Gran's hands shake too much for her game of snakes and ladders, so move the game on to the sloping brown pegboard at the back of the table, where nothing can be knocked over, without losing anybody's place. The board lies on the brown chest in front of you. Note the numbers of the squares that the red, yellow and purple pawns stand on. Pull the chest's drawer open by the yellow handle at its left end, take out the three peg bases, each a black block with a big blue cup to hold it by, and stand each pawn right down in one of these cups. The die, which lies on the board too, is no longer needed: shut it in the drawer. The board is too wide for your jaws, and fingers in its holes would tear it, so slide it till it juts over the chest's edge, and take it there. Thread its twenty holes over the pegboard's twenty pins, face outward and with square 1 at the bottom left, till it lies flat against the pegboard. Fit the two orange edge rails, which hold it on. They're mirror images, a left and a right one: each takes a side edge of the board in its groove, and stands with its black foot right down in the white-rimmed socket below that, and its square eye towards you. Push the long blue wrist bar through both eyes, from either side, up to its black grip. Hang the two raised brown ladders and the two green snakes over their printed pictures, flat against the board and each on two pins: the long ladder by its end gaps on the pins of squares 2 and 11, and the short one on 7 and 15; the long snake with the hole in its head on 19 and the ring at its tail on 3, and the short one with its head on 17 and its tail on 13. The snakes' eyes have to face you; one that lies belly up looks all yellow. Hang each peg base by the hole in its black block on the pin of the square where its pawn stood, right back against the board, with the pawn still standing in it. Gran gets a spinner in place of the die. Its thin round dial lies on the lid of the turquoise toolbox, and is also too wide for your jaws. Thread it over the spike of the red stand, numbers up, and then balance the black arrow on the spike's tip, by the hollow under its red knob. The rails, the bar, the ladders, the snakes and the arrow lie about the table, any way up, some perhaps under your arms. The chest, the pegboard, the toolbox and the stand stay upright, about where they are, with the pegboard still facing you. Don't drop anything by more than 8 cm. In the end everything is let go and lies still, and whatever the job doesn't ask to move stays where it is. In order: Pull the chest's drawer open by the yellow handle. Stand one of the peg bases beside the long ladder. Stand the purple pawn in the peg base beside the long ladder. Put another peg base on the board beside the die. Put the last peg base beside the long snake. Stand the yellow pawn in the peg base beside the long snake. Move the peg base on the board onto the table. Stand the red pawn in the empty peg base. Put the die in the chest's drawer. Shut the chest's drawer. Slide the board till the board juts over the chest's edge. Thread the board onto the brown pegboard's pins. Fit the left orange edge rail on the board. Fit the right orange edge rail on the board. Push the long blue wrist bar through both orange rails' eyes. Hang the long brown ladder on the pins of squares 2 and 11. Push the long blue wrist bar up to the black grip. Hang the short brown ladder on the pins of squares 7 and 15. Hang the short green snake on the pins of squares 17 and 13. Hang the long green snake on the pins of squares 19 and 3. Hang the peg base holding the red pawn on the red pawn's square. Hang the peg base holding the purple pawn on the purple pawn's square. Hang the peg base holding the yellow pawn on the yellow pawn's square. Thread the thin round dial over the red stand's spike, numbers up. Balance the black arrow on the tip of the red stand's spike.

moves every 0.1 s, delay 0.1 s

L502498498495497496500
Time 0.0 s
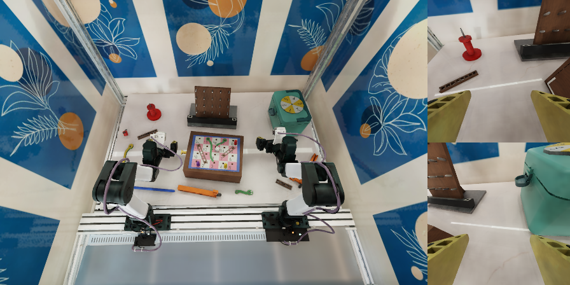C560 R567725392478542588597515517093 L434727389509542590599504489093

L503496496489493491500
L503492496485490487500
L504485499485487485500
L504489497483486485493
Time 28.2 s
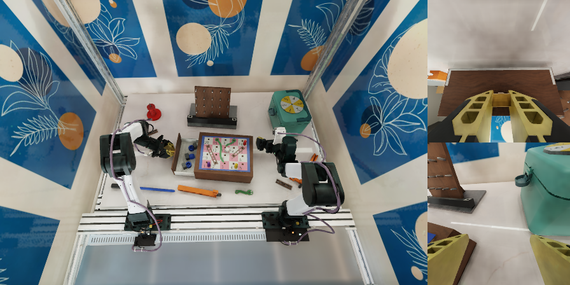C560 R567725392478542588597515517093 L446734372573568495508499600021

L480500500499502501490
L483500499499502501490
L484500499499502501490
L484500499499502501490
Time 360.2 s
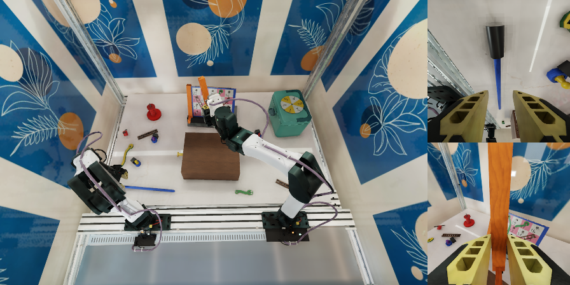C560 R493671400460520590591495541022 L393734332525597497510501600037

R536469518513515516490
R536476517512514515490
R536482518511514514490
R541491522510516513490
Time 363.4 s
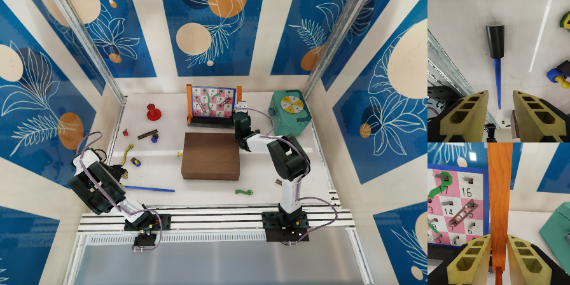C560 R532710424503526597600495498022 L393734332525597497510501600037

R507488501506505504490
R507488501506505504490
R507488501506505504490
R507488501506505504490
R506489501506504504490
R505491500504503504490
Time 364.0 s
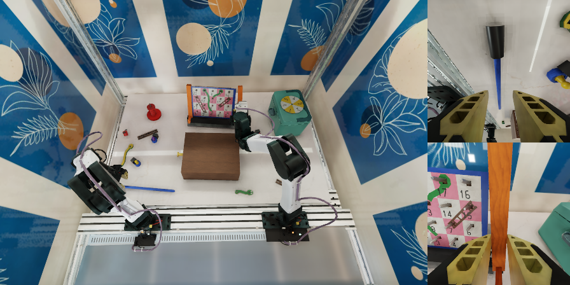C560 R532709424505524597600496496022 L393734332525597497510501600037

R503493500503502503490
R502494500502501502490
R502494500
R502495500
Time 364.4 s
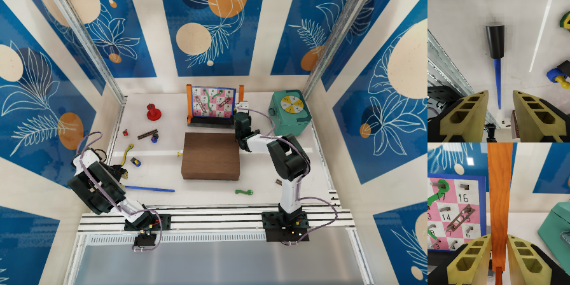C560 R533708424506523597600498495022 L393734332525597497510501600037

R502495500
R502495500
R502495500
R501495500
R501495500
R500495500
R500495500
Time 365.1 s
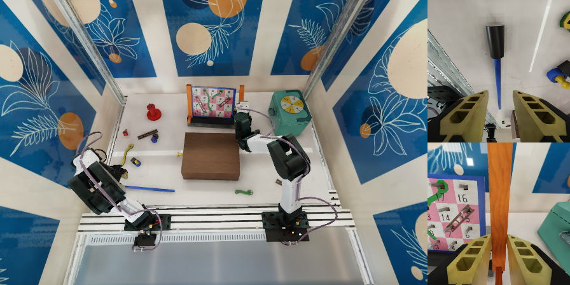C560 R533708424506522597600498494022 L393734332525597497510501600037

R500495500
R500496500
R499498506
R497501512501501502490
R495503516
R493502519
R493496517
R494492513502500502490
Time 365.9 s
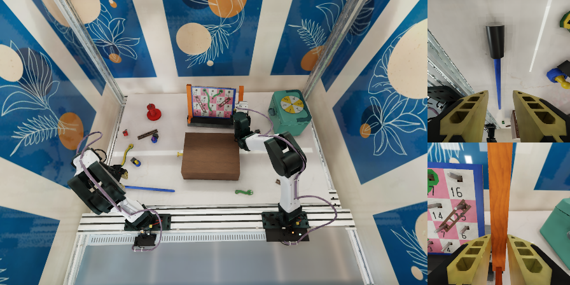C560 R533712427507524597600498493022 L393734332525597497510501600037

R494491512502500502490
R494494513
R494497514
R494500513500500502490
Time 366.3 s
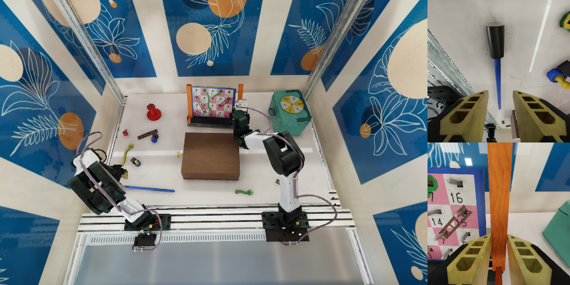C560 R532711429507522597600500493022 L393734332525597497510501600037

R495499512
R495497509
R496496507
R496497506
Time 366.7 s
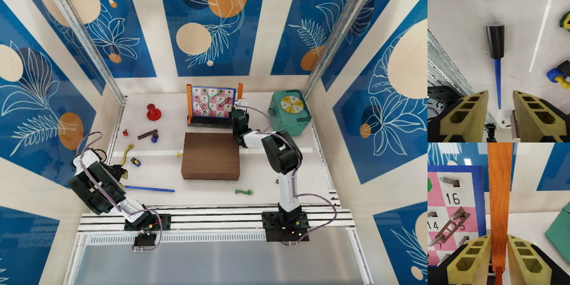C560 R532712431507522597600501492022 L393734332525597497510501600037

R496497505
R496497505
R496497505
R496497505
R496497505
R496498504
R497502502
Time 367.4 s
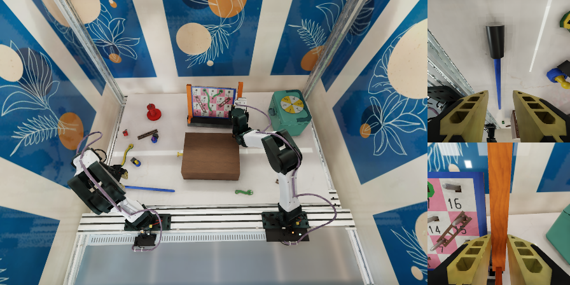C560 R531711432507521598600502492022 L393734332525597497510501600037

R498505501
R499505500
R499504500
R499502500
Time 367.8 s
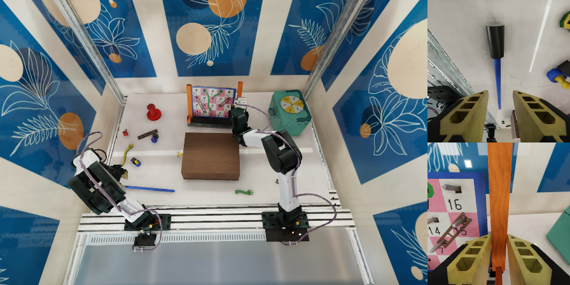C560 R531711433507521597600502492022 L393734332525597497510501600037

R499502500
R499502500
R498502500
R498501500
R498501500
R498501500
R498501500
R498501500
R498501501
R496501501
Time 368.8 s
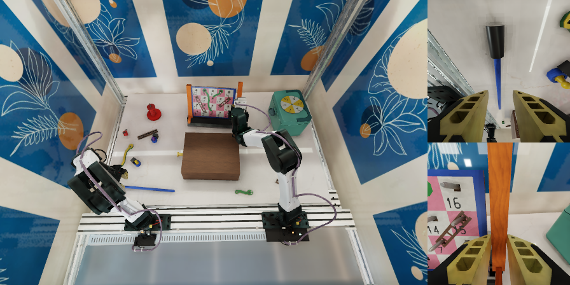C560 R531711433508522597600501492022 L393734332525597497510501600037

R494501501
R492502500
R491503499
R491503499
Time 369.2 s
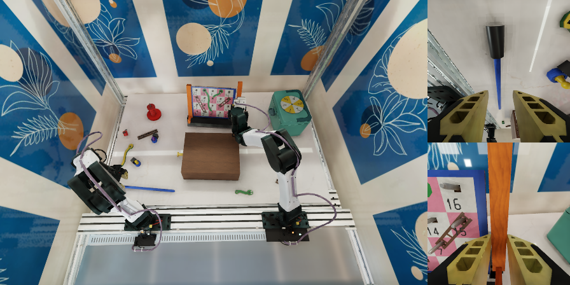C560 R531711433508522597600501492022 L393734332525597497510501600037

R490503499
R491502498
R491502498
R491502498
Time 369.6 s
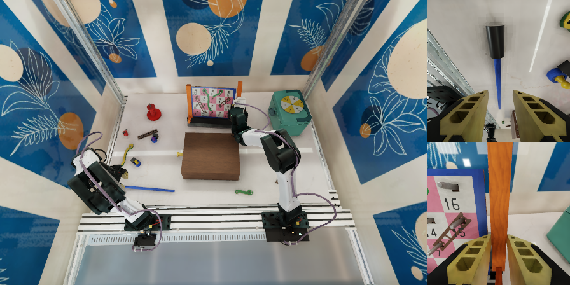C560 R531712434509522597600501491022 L393734332525597497510501600037

R491502498
R491502498
R491502498
R492502498
R494502498
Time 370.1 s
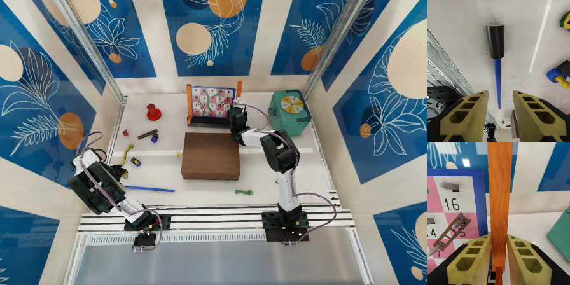C560 R530712434509522597599501490022 L393734332525597497510501600037

R494502498
R494502498
R494502498
R495502499
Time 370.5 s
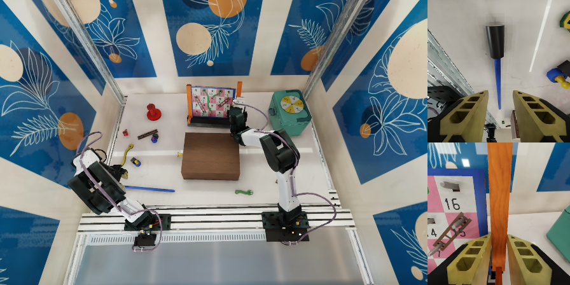C560 R530712434510522597599501490022 L393734332525597497510501600037

R495502499
R496502499
R496501499
R496502499
R496502499
R496502499
R496502499
R496502499
R496502499
R496502499
R497501499
R497500498500497500490
R498500497500496500490
R499500497500496500490
R499500497500496500490
R499500497500496500490
R498500497500496500490
R499500497500496500490
R499499497499496500490
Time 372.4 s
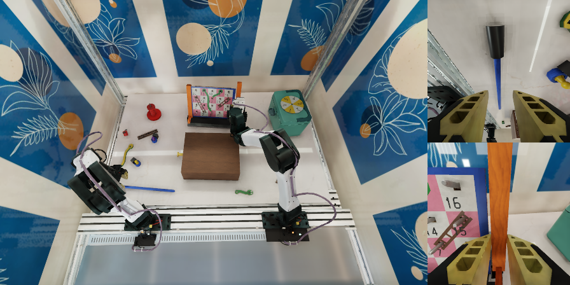C560 R530712433509522597599501490022 L393734332525597497510501600037

R499499498499497500490
R499499498499497500490
R499498498499497500490
R499499498499497500490
R499498498499497500490
R499498498499497500490
R499498498499497500490
R500498498499497500490
R500498498499497500490
R499499498499497500490
R500498498
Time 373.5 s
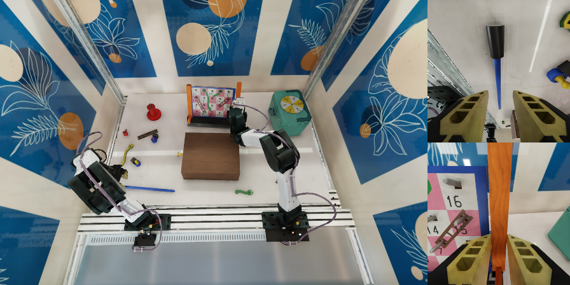C560 R530712433509522597600501491022 L393734332525597497510501600037

R500498498
R500498498
R500498498
R500498498
R501497499
R508496499501503499490
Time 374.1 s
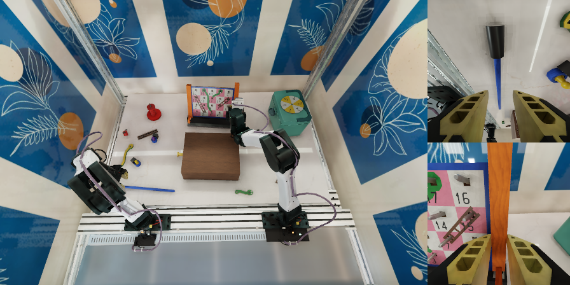C560 R527713433502523597600502497022 L393734332525597497510501600037

R512494500501505499490
R512494500501505499490
R512494500501505499490
R512494500501505499490
R512494500501505499490
R511493500501505499490
R511494500501505499490
R511494500501505499490
R511494500501505499490
R510494500501505499490
R511494500501505499490
R510494500501505499490
R509494500501504499490
R509494501501505499490
R509494501501505499490
R510494501501505499490
R509494501501504499490
R509494501501504499490
R509494501501505499490
R509494501501505499490
R509494501501504499490
R506497500501503499490
R503500500500502500490
R501501500500500500490
R501502500
R501504499
R501506498500502500490
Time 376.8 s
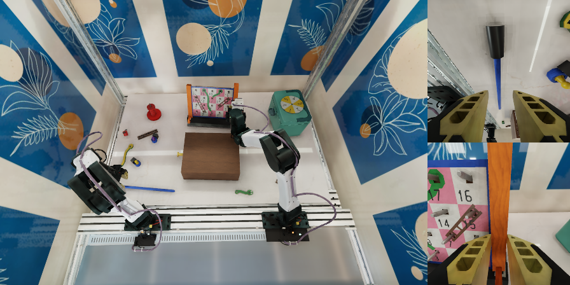C560 R526713433501523597600503498022 L393734332525597497510501600037

R501508497
R501510497500503499490
R501510497500503499490
R501510498499503498490
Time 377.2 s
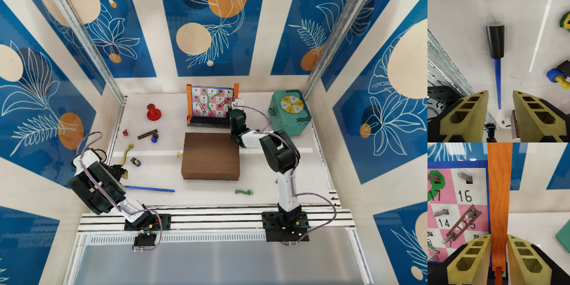C560 R527713432501523597600503498022 L393734332525597497510501600037

R500510498
R500510498499502498490
R500510498
R500510498
R500510498
R500510498499502499490
R500510498
R500510498
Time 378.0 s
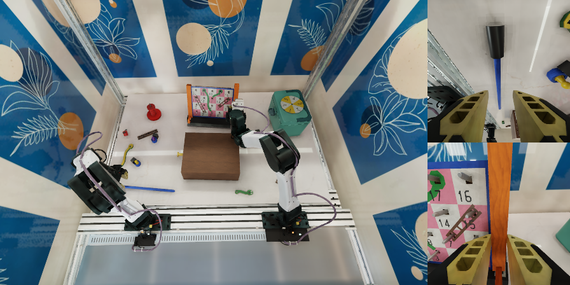C560 R527713432501522598600503498022 L393734332525597497510501600037

R500510499499502498490
R500510499499502498490
R500510499498502498490
R501510499499502498490
R503509500499503499490
R504509500499503499490
R505508501499503499490
R505508500499503498490
R505508500499503498490
R505508500499503499490
R505508501499503499490
R505508501499503499490
R505508500499503498490
R505508501499503498490
R505508501499503498490
R505508501499503499490
R505508501499503499490
R505508501499503498490
R505508501499503498490
R505508501499503498490
R506508501499503499490
R507508502499503499490
R507507502499503499490
R508507503499503499490
R508507503499503499490
R508507503499503499490
R508507503499503499490
R508507503499503499490
R507507502499503499490
R505506502
R504506501
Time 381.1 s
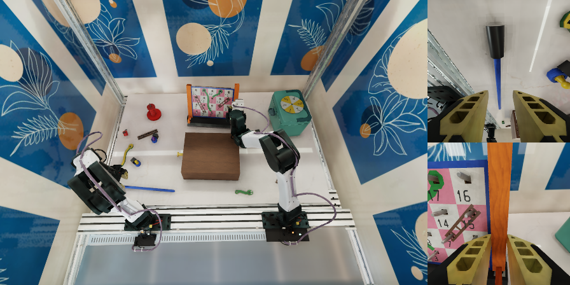C560 R527713432502522598600503497022 L393734332525597497510501600037

R504506501
R504506501
R504506501
R504506501
R503506501
R503505501
R503505501
R504503501
R504502501
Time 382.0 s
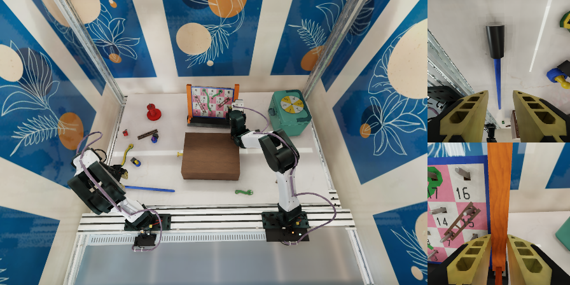C560 R527714432502522598600504497022 L393734332525597497510501600037

R503502501
R504502501
R504502501
R503502501
R503502501
R504502501
R504502501
R503502501
R503504501
R503506500
R503508499
R502509498
R502508498
R502506498
R502504498
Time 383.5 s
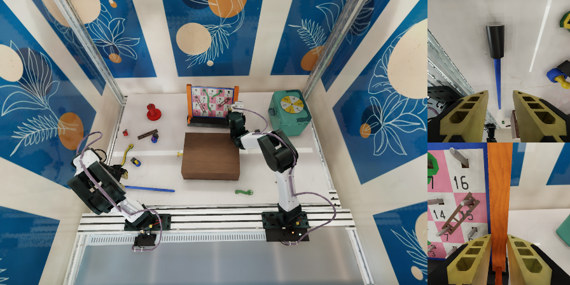C560 R527717431503523597600503497022 L393734332525597497510501600037

R501505498
R501503499
R501503499
R501503499
